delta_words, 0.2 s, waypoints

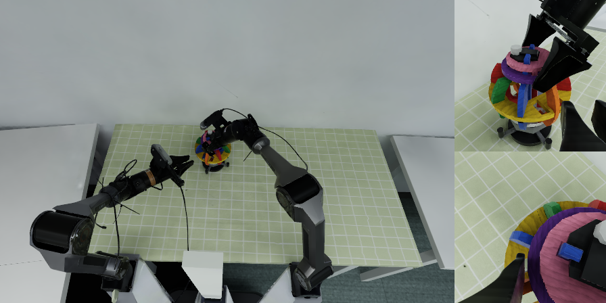R -32 783 568, -43 82 37, 66 1 75, 99. L -118 753 460, 77 24 59, 61 0 -79, 19. Camera 944, 2 83 55, 100 -2 0

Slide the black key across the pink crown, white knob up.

R left 5 up 6 away 2 tipaway 1 tipleft 1 open 1 L right 0 close 1
